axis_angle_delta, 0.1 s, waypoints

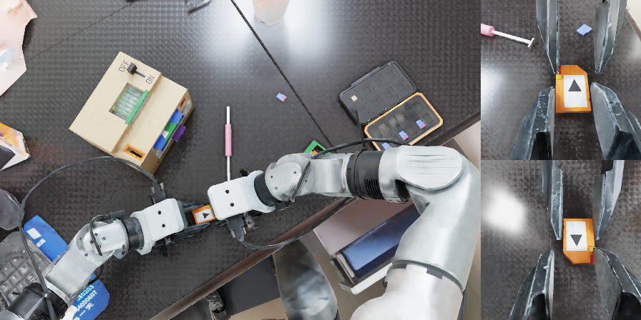R 209 -23 25, 0 76 -65, 100 -1 -1, 29. L 215 6 20, -3 -85 -53, -100 3 2, 25. Camera 142 -47 720, 19 -6 -98, -35 -94 -1

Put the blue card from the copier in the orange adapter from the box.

right position: 0.0 0.7 0.1; rotation: 0.29 -0.52 0.80 0.8; gripper: 3.0
left position: 0.0 0.0 0.1; rotation: -0.96 -0.21 0.18 0.3; gripper: 0.0
